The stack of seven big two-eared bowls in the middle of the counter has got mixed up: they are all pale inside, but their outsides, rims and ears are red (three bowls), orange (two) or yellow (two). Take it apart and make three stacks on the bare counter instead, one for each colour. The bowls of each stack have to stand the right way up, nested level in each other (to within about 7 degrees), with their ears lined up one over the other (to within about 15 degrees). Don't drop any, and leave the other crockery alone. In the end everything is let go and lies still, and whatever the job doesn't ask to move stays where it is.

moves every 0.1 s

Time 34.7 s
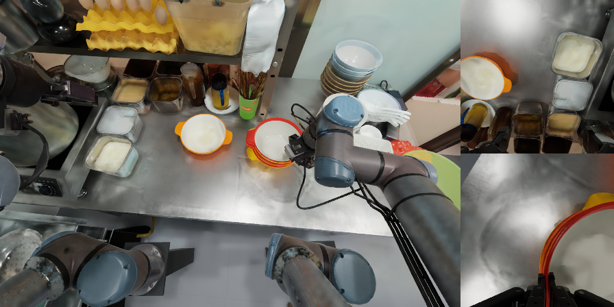C564 R561658319497600509458491590005 L410586326501588548400501500087

R500502499499500500495
R500496499499500500495
R499491499499500500495
R499484499505500503495
R499478500511500505495
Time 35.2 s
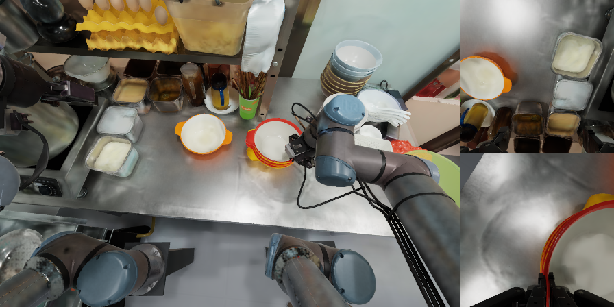C564 R561656319496600509458490590005 L410586326501588548400501500087

R500473501521500510495
R500471500528500513496
R497463498528500513497
R494456495525500511497
R492457494518500507498
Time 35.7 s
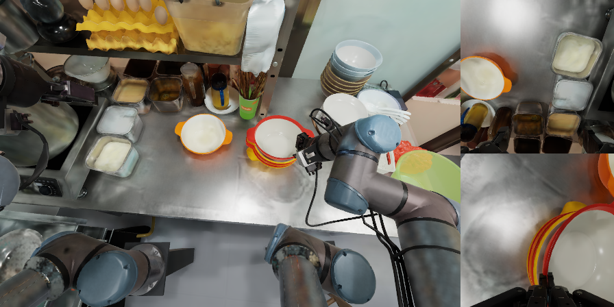C564 R560646319485593532461464585003 L410586326501588548400501500087

R491461493511500505498
R492470494506500502498
R494477496503500501498
R496485497
R498490499
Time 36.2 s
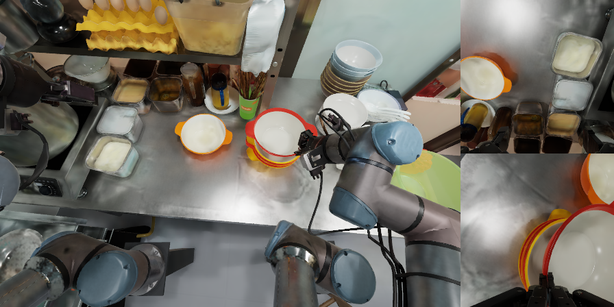C564 R558638317482590539462457582002 L410586326501588548400501500087

R499494499
R499496500
R499498500
hold
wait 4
R493499495501502500498
